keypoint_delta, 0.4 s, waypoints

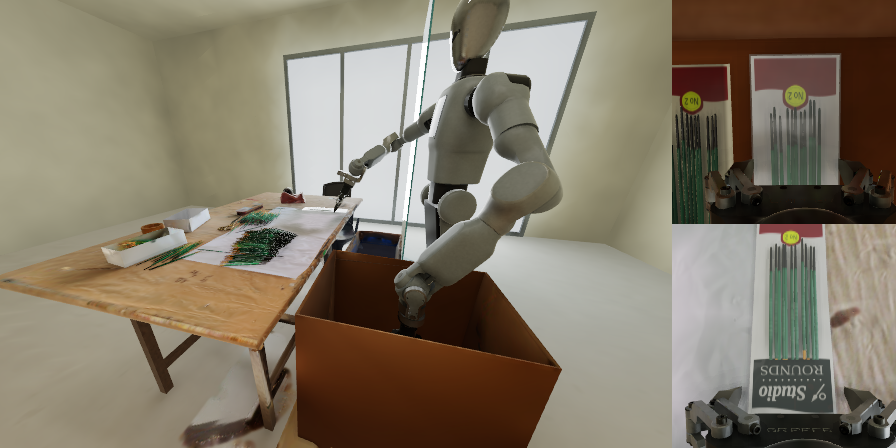R -3 359 1271, -42 90 8, 21 1 98, 95. L 223 663 498, 0 100 0, 96 0 -29, 80. Camera 362, 0 34 94, 100 0 0

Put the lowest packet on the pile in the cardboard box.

R501497499507502524497501477 L501500500515500499485499506
